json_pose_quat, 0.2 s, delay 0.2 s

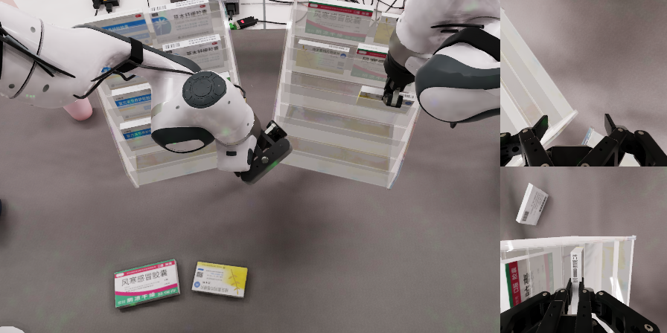R 503 -273 216, 28 -8 -96, -92 27 -29, 13. L 446 -9 54, 21 -28 -94, -53 77 -35, 89. Camera -23 2 799, 52 3 -86, 0 -100 -4
{"right": {"position": [0.503, -0.273, 0.216], "rotation": [0.089, -0.595, 0.790, -0.116], "gripper": 0.013}, "left": {"position": [0.446, -0.009, 0.054], "rotation": [0.056, -0.294, 0.939, -0.169], "gripper": 0.089}}

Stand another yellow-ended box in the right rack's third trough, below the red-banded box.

{"right": {"position": [0.506, -0.272, 0.219], "rotation": [0.089, -0.595, 0.791, -0.117]}, "left": {"position": [0.446, -0.010, 0.045], "rotation": [0.051, -0.295, 0.940, -0.166], "gripper": 0.088}}
